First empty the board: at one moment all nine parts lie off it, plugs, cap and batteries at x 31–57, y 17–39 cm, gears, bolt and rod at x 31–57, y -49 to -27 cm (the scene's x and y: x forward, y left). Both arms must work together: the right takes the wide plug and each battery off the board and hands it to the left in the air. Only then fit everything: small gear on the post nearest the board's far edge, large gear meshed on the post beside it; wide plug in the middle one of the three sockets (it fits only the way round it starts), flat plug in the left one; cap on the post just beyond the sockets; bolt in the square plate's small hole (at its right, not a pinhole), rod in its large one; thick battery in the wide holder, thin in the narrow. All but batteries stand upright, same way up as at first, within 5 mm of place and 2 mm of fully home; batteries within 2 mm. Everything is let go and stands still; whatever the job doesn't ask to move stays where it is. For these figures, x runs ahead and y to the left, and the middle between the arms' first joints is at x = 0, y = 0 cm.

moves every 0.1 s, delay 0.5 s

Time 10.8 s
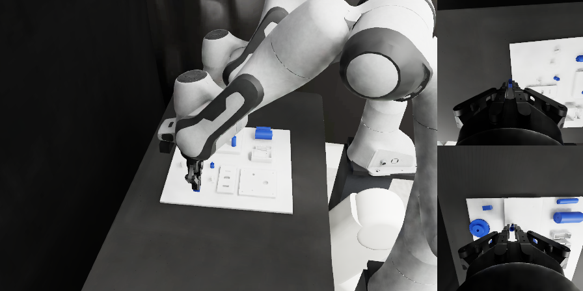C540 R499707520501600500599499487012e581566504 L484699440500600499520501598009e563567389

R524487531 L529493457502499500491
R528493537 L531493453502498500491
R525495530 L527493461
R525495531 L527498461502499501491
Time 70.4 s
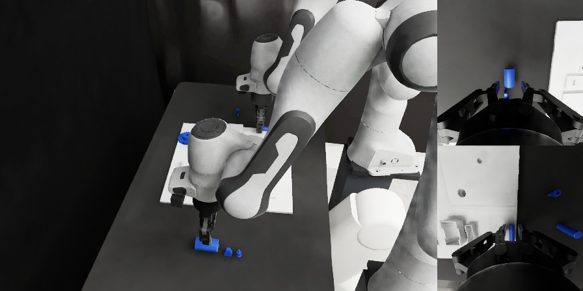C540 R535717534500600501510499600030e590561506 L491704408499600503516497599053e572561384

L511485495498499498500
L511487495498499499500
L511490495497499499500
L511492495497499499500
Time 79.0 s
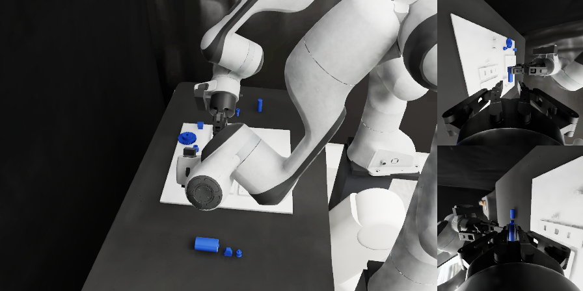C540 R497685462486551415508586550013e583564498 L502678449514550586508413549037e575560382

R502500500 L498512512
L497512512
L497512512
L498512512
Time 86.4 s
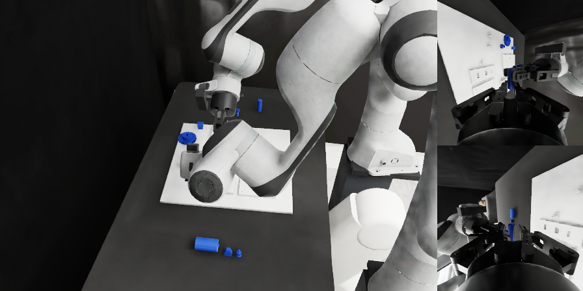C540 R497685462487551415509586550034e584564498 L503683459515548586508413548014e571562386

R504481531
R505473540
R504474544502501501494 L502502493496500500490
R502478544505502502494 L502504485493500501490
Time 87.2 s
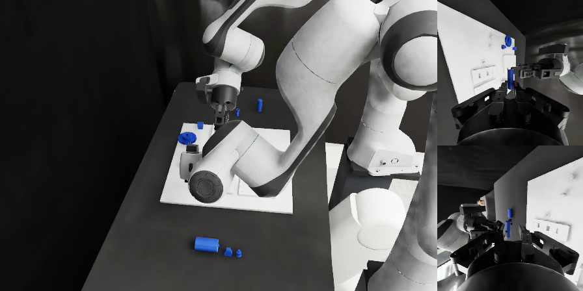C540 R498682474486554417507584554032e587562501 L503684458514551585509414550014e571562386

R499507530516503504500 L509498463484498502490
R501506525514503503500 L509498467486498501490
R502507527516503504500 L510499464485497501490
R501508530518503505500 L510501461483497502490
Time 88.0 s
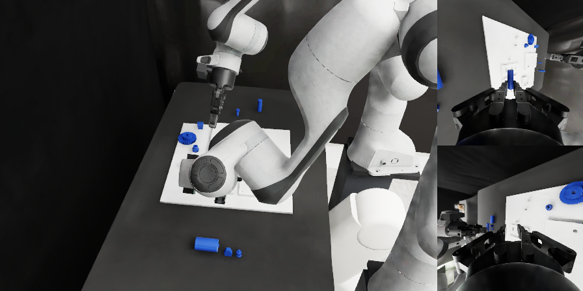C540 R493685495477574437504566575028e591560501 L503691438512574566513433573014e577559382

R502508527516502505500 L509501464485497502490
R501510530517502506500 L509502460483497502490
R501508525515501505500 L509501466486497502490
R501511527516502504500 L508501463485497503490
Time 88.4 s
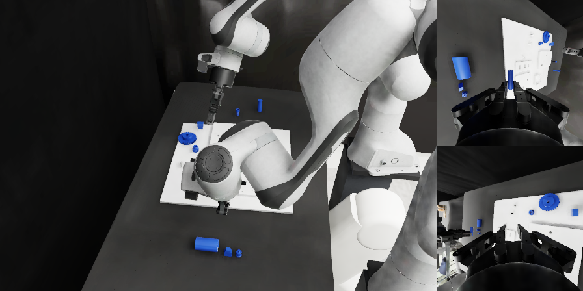C540 R491689505471583452502551586028e592560501 L504694426510585552515447584014e581558380

R499514530517502505500 L508503459483497503490
R499514525514502504500 L508502464486497503490
R498517526516503505500 L508505463484496503490
R497520528518504506500 L508508461482496504490
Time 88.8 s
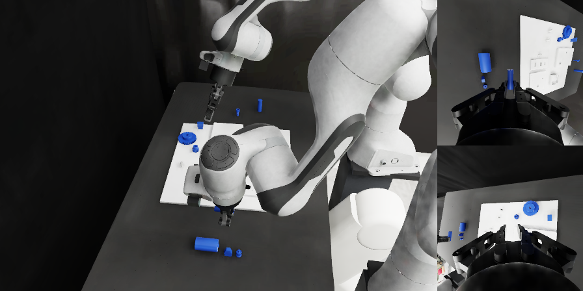C540 R490691514465588468501535594028e591560500 L505696415508593536516463591014e583557378

R498516521514503504500 L507506471486496503490
R497523522511503503500 L507510476489497503490
R494526526509503503500 L506514479490497503490
R492524525507503503500 L505514483491497502490
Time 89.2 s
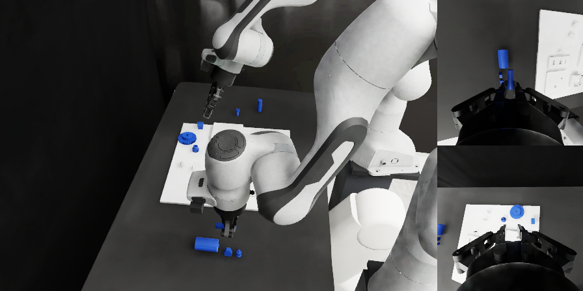C540 R489694524460590484501518598028e588561500 L505699404505598520517479596014e585556377

R491525523504502502500 L504521487495497501490
R491524519502502501500 L502525491498497501490
R491522516 L501527492499497500490
R492518513 L501525493
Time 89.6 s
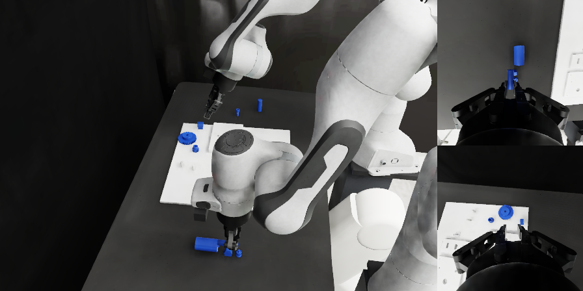C540 R489699530456590498502503600028e583564499 L506702395501600505517494598014e584556376

R493512509499503501500 L501522496
R494506505499503502500 L499518498
R495502503499503502500 L498514500
R496500502499502502500 L498512501
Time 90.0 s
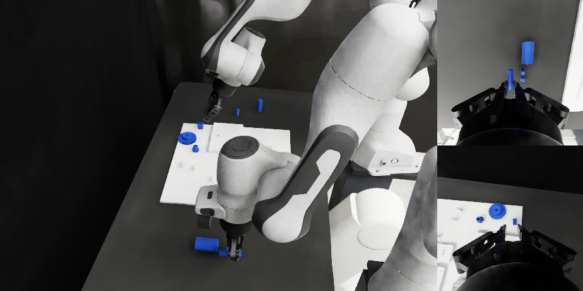C540 R488707536456590502502498600028e576569501 L508708391500600501516499599014e580558377

R496500502 L497511501
R497500503499503501500 L496512500
R498500503 L496511500
R498501502 L496508500
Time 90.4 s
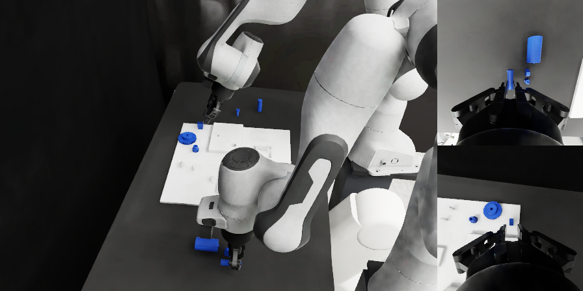C540 R487709537455589503502498600028e573571502 L508713390501600500516500599014e575559379

L496506500
L495503501
L495502501
L495501501
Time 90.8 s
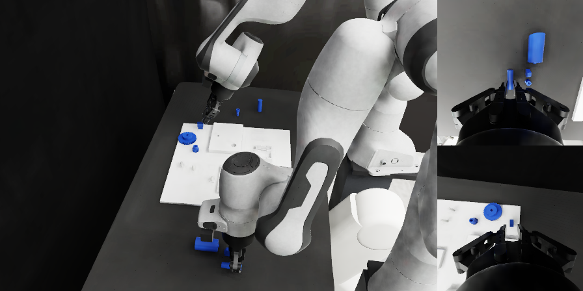C540 R487709537455589503504499600028e573571502 L509716390501600500515500599014e572560380

L496501501
L497502500
L498502500
hold
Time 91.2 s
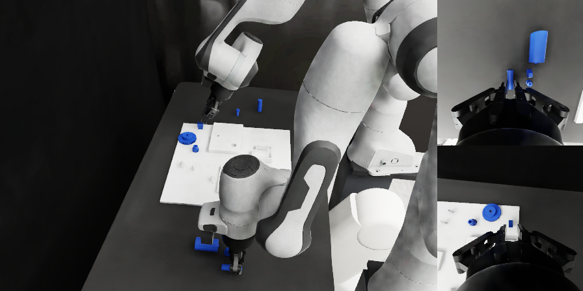C540 R487709537455589503505499600028e572571503 L509717390501600500516500599014e571561381

hold
hold
hold
hold
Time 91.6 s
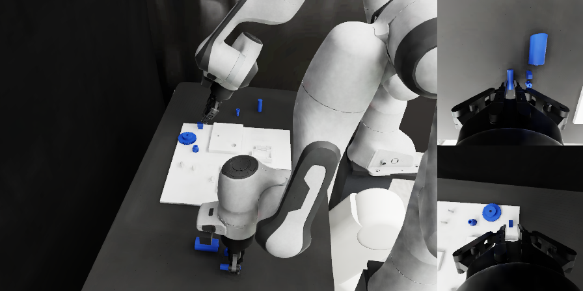C540 R487709537455589503505499600028e572571503 L508717390501600501514499599014e571561381

R500504500 L500500500
R500508499 L500501500
R500513499 L500502500
R499517499 L501503500
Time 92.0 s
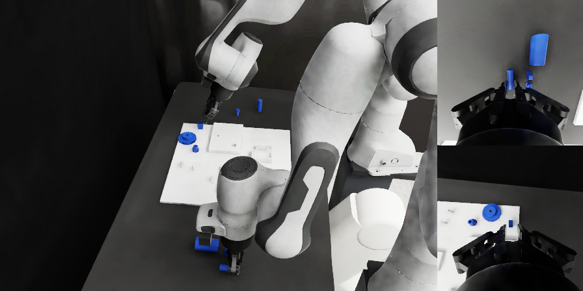C540 R487709537455589503505499600028e572572503 L507717390501600501514499599014e570561381

R498519498500498500500 L501504500
R497519498 L501504500
R496514499 L500504500500500500521
R495509499e492506493 L500502500500500500521
R495504500e495503492 L500501500500500500520
R496501499 L500501500500500500512
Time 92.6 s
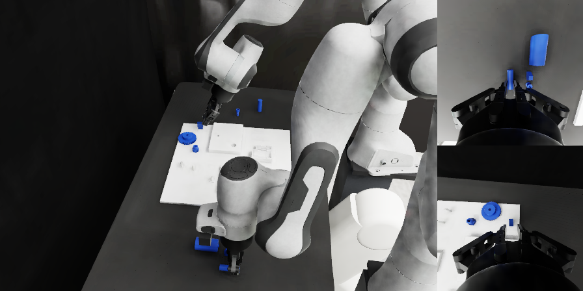C540 R487712537455589503506499600028e570573503 L507718390501600501514499599014e570562381

R497500498
R497500498
R498501499
hold
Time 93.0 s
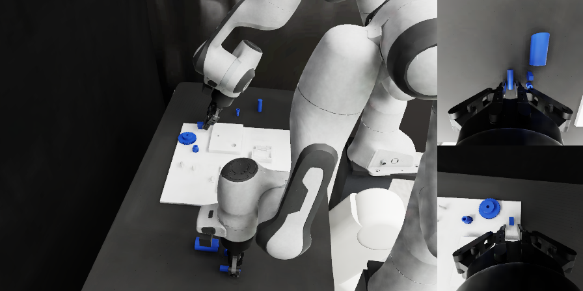C540 R487716537455589503505499600028e568575503 L508719390501600501514499599030e569562381

hold
hold
hold
hold
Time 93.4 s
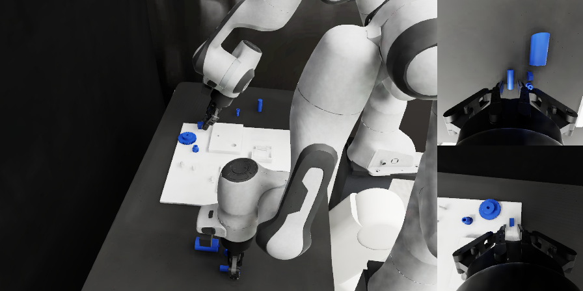C540 R486716537455589503504499600028e567575502 L508719390501600501514499599034e569562381

L500492500
L500484500
L500474499
L502466499
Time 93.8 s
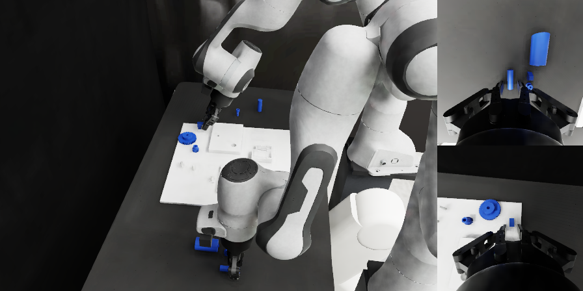C540 R486716537454589502504499600028e567575501 L507719390501600501514499599034e569562381

L504459498
Re499500490 L506458499
Re499500489 L508461499
L510467500
R502500498 L511475499
R502500498 L512480498
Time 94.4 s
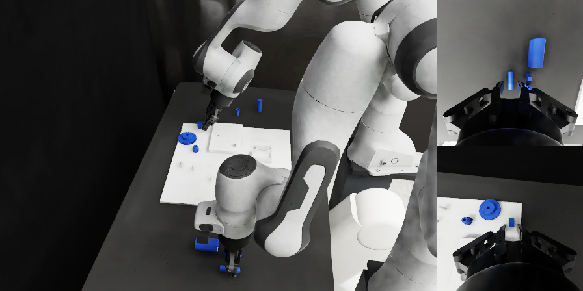C540 R486716537454589502504499600028e567575501 L506714390500600501515499599034e573560380

R502500500 L513483497
R502500500 L513484497
R502500500e500500491 L512483497
R502500499e500500490 L512483497
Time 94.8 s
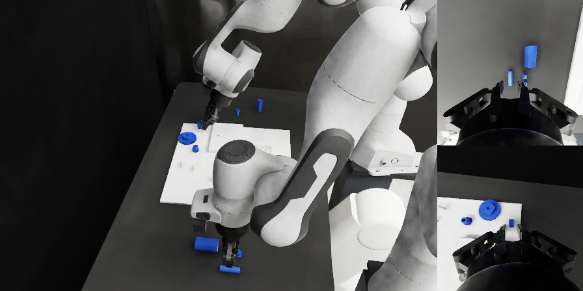C540 R486716537454589503503499600028e567576499 L504704391499600502515498599034e581557377

R503500499 L512483497
R502501498 L512486496
R502501499 L512489496
L512492496
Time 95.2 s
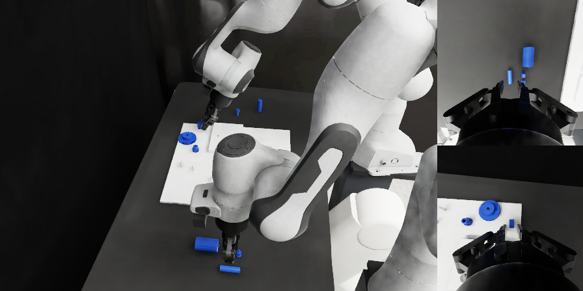C540 R486716537454589503504499600028e567576498 L505702391500600502515498599034e584556376

L512494495
L512494495
L510494497
L507495499
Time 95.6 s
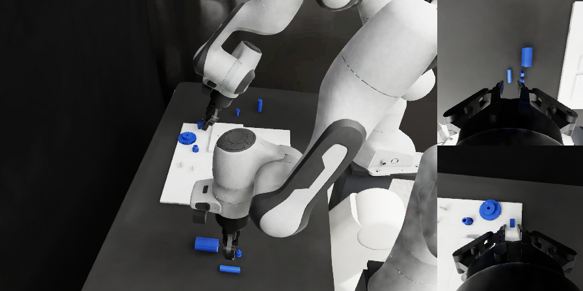C540 R486716536454589502504499600028e567576496 L504699391499600502515498599034e587556375

L504497501
L502499502
hold
L499502501
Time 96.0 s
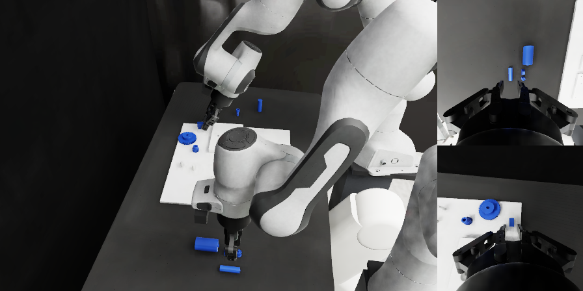C540 R486716537454589502505500600028e567576496 L506699390501600501514499599034e589555374

L498502500
L498502499
L498502499
L498502500
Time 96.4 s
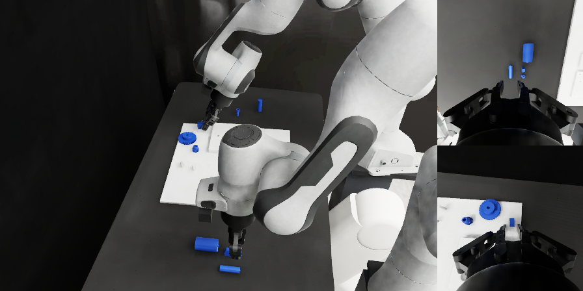C540 R486716537454589502504499600028e567576496 L508697390500600501514499599034e591555373

L498502500
L498502500
L498502500
R500499500500500500472 L496498505501497498500
R500499500500500500472 L493493511501494496500
R500499500500500500475 L488485522503489492500
R500499500500500500484 L484478532506484488500
R500499500500500500489 L481474540507481486500
R500499500500500500489e500501493 L479473544508479485500
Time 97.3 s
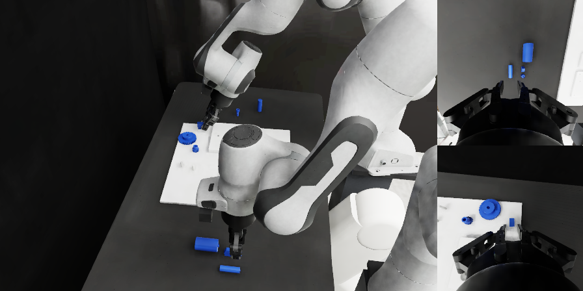C540 R486716537455589502504499600025e567576496 L508698390501600501514499599034e591555373

R500500500500500500489e500501492 L483482534506485488500
R500488499 L483483535506484488500
R500476498 L484482537506482486500
R501463494 L484480539507482486500
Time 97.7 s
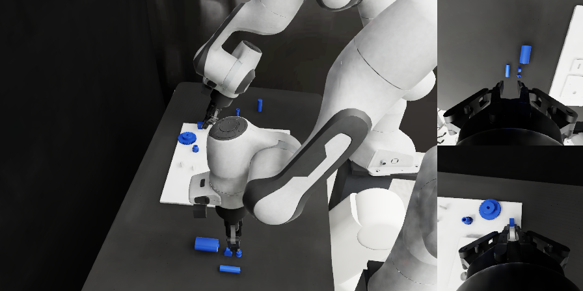C540 R486716537455589502504499600011e567576496 L505691397512599506498495600034e589555374

R503451491 L482479539507483487500
R505446489500499502490 L483480537507484488500
R510452477500494502490 L483481536507484488500
R514461467500488501490 L484481536507484487500
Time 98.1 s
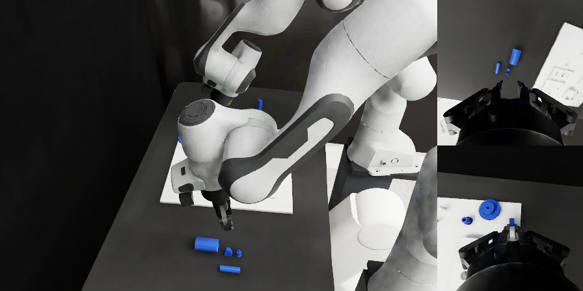C540 R486714537456590502503499600011e569574495 L502685406522597513480492598034e585556376

R517470462500486501490 L484482535507485488500
R518477457500484501490 L484482534507485488500
R518481455499484501490 L484482534507485489500
R517482453499483501490 L484481534507485489500
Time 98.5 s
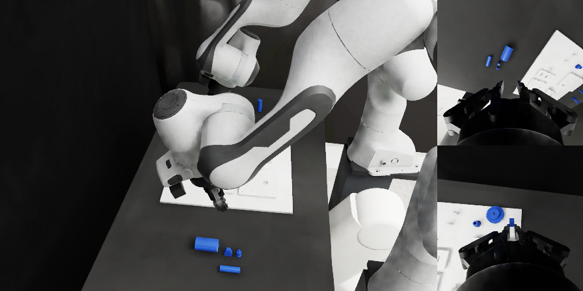C540 R485703534455589501501500600011e576569494 L498679413529593521465490593034e581557378

R512485465500486501490 L487485526506489491500
R511484465500486501490 L487485526506489491500
R511483463500485501490 L486484528506488491500
R512482457499484501490 L485481531507486490500
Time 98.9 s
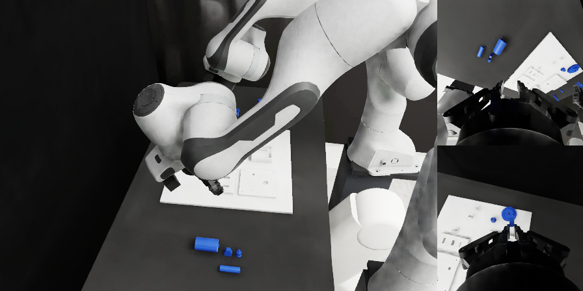C540 R488696522455589494486499599011e585563494 L495674421536589529450491586034e576559380

R510484466499488502490 L487484525506490492500
R511483464499487502490 L488486525507489492500
R511483462499486502490 L489487526507488491500
R512482457499484502490 L489487529508486489500
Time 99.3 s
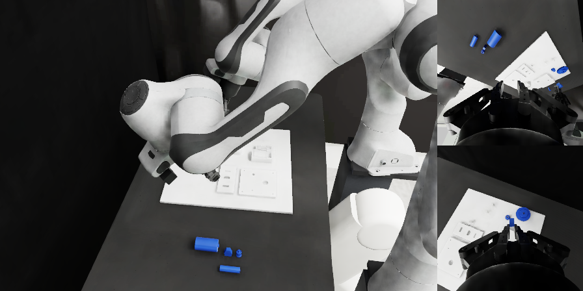C540 R491694511457590488471499596011e591560493 L493670428539585536440494580034e573561382

R509484467499488502490 L490489523507490491500
R510483465500487502490 L495498526506492493500
R510482463500486501490 L499505531505493495500
R511481457499484501490 L503510537505494495500
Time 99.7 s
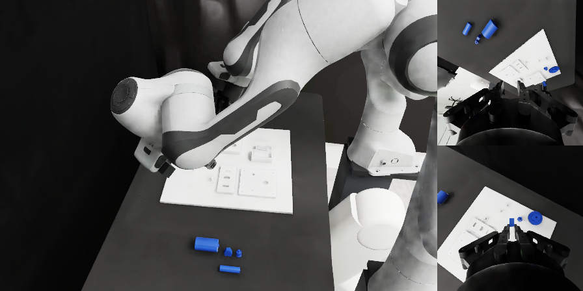C540 R493691500460590482458500591011e596558493 L491666434541580543431496572034e570562383

R509484467499488502490 L501509531505495497500
R509484468499488502490 L501512526504496499500
R509485470500489502490 L501512521503496501500
R508485470500488502490 L502512518503497501500
